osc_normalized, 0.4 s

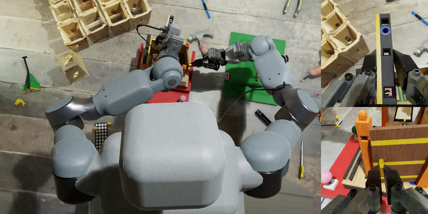R 425 -126 147, -5 87 -48, 100 6 0, 6. L 516 -26 302, 74 -4 -67, -27 -93 -25, 21. Camera 13 18 1544, 17 -1 -99, -3 -100 0

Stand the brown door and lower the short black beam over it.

[0.000, 0.000, 0.000, 0.000, 0.000, 0.000, 1.00, 0.100, -0.318, 0.008, -0.137, 0.036, 0.072, 1.00]
